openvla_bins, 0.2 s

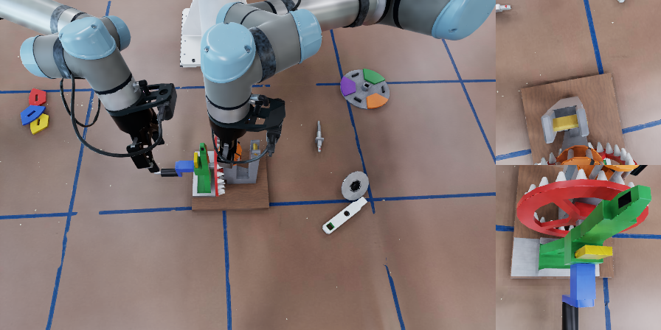R -211 -18 748, 19 64 74, 4 75 -66, 86. L -39 -29 714, -3 43 90, -15 89 -43, 51. Camera 804, 4 -43 -90

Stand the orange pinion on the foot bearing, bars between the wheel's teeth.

128 128 128 128 128 128 253 128 128 128 128 128 128 31
